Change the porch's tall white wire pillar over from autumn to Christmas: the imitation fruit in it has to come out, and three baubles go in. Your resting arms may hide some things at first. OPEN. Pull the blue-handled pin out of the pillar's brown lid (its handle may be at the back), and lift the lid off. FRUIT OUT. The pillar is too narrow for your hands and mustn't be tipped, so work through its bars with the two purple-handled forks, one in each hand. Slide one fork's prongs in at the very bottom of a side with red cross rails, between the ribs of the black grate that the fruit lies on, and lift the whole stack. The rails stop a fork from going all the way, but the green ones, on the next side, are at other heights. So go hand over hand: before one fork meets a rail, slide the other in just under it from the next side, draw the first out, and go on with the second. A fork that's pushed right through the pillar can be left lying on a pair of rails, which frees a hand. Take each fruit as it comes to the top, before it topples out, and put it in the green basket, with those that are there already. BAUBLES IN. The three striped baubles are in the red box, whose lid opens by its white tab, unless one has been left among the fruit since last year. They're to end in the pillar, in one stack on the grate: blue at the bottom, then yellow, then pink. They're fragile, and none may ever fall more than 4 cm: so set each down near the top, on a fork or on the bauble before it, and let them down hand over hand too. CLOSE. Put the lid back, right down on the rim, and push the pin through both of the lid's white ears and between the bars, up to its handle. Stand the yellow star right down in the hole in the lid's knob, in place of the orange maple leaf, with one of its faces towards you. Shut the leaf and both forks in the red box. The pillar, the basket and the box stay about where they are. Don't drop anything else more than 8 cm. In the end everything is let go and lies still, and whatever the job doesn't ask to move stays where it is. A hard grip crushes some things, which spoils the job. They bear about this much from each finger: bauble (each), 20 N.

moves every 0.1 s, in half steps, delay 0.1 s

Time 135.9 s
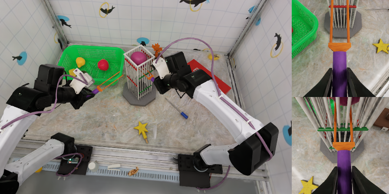C559 R516651357457575551577500564017 L447650342553569550566504425018

L509532511503492501490
L503524512503492501490
L503520512498492504490
L504518514494496506490
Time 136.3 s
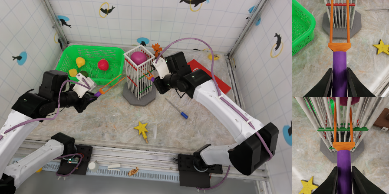C559 R516651357457575551577500564017 L449654342554567552566504425018

L509516514493498507490
L510514515491498508490
L509506514494500506490
L503496512
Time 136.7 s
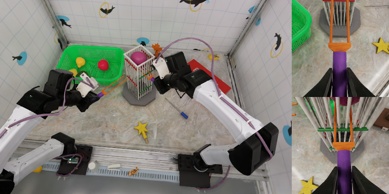C559 R516651357457575551577500564017 L451657343553570547565502424018

L499494510
L497494507
L497492507
L497492507
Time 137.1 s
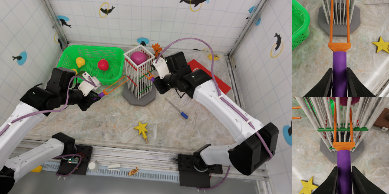C559 R516651357457575551577500564017 L452657344553572546565501424018

L497492507
L497494507
L498498504
hold
hold
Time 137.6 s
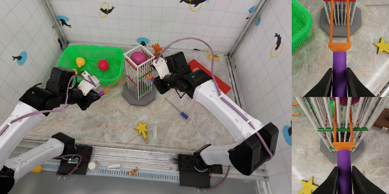C559 R516651357457575551577500564017 L452656344552571547565502424018

hold
hold
hold
hold
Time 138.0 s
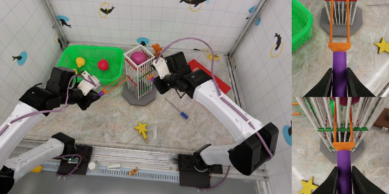C559 R516651357457575551577500564017 L451656344551572547566503425018

L508496509498502501490
L516492518497502502490
L521490522495504503490
L519496523493504504490
L515498517495502503490
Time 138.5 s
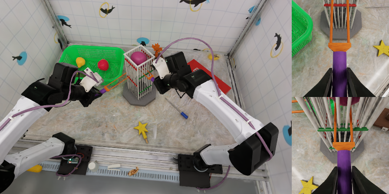C559 R516651357457575551577500564017 L454655347551573545565502424018

L512496511
L509496506
L507498507498502501490
L505500508
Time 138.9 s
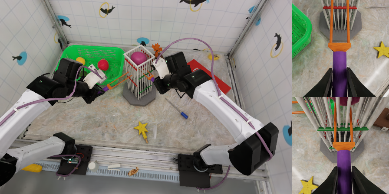C559 R516651357457575551577500564017 L456654350551574544564501423018

L507500507
L506500506497502502490
L509500506
L509500506
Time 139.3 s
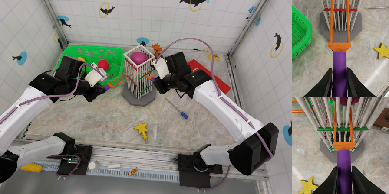C559 R516651357457575551577500564017 L457654351551575543564501423018

L504502502
hold
hold
L499504498
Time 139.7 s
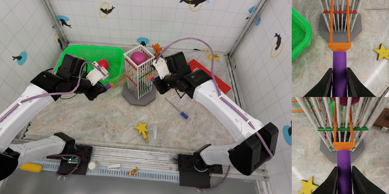C559 R516651357457575551577500564017 L458653352551575542563501423018

L499504498
L499504498
L499504498
L499504498
hold
L499504498
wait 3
L508502509501500497490
L517502520506496494490
L528502530506496494490
L537502533504498495490
L539504537
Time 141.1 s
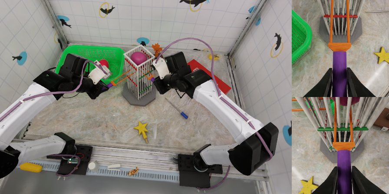C559 R516651357457575551577500564017 L461654354551574543564501423018

L543498539
L544484541507498496490
L545478542508498495490
L547476544510500494490
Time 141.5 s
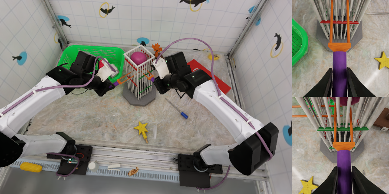C559 R516651357457575551577500564017 L466657358551576541563499423018

L549476545512500493490
L530502529514502491490
L511528514514502491490
L489558497508500495490
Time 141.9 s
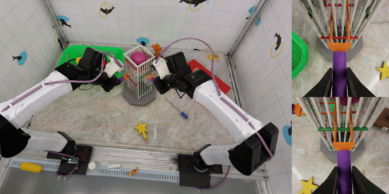C559 R516651357457575551577500564017 L473656364553573543563501422018

L479568485503500498490
L480548487505500497490
L493522497503500498490
L502510503499500498490
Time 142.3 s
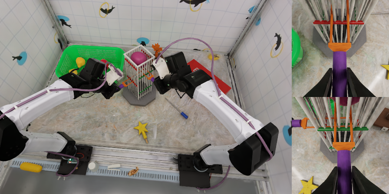C559 R516651357457575551577500564017 L471667361551574543563501423018

L512502511
L518502517
L520494521
L521486522
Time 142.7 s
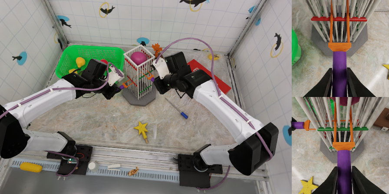C559 R516651357457575551577500564017 L472669362550576541564500423018

L522486519505500497490
L523488518505500497490
L520490516
L518490517
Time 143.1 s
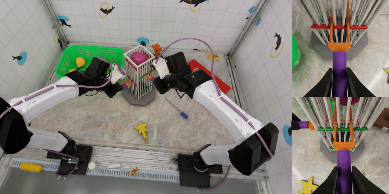C559 R516651357457575551577500564017 L474669364551576541563500423018

L519490519503500498490
L521490518
L517492515
L511492510
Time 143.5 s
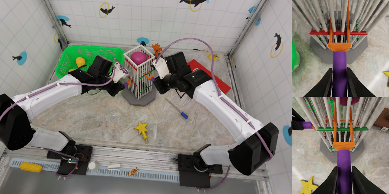C559 R516651357457575551577500564017 L476669366551576541563500423018

L508492509
L507490507
L507490507
L507490507
L507492507
L504494507
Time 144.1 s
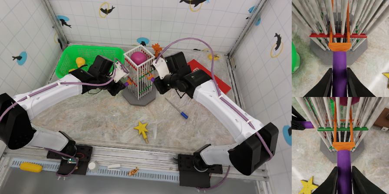C559 R516651357457575551577500564017 L477668366551575541563500423018

L502498503
hold
hold
hold
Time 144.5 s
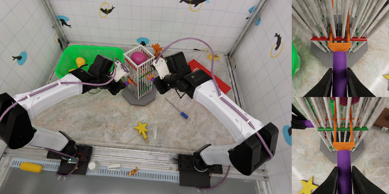C559 R516651357457575551577500564017 L478668367552575542563500423018

hold
R502494496496500498490 L499508498
R505484490493500497490 L499514498
R505472490493500497490 L499514498
R505460492493500497490 L498516497
R504456495 L496518493
R504466495493500497490 L496520493
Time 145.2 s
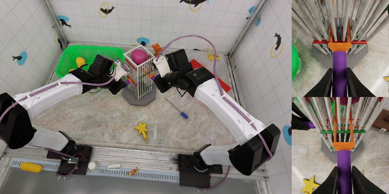C559 R516646357457575551577500564017 L478667368552573544563501423018

R504484495492500495490 L495518492
R503496498490500495490 L493518493
R502498499492500495490 L494512494
R499492503493500497490 L498506497
